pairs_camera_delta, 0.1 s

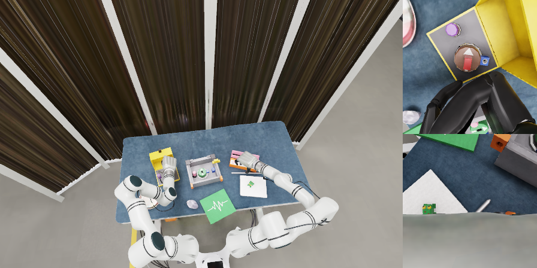R 248 208 1282, -24 73 64, -69 -59 42, 61, tips -22 88 121, -35 137 137, -30 86 77, -42 85 60, -61 80 54. L -194 215 1299, -1 53 85, 13 -84 52, 23, tips 9 94 110, 33 115 140, 31 83 84, 45 84 68, 61 80 58. Camera 1296, -3 -55 -83

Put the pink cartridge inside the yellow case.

R: grip=+7 thumb thumb_x=+0 thumb_y=+0 thumb_z=+0 index index_x=+0 index_y=-1 index_z=+0 middle middle_x=+0 middle_y=+0 middle_z=+0 | L: position x=+34 y=-5 z=-14 rotation rx=-0.9 ry=-4.7 rz=-5.3 grip=+9 thumb thumb_x=+0 thumb_y=+0 thumb_z=+1 index index_x=+0 index_y=+1 index_z=+0 little little_x=+0 little_y=+0 little_z=+0
